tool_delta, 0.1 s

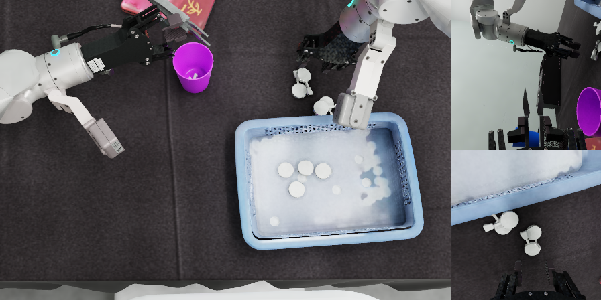R 163 794 350, -24 97 3, -96 -24 12, 34. L -56 697 362, 93 -7 35, 12 99 -12, 26. Camera 846, 2 97 25, 100 -2 0

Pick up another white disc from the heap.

R500501506500500500499 L500500500500500500498
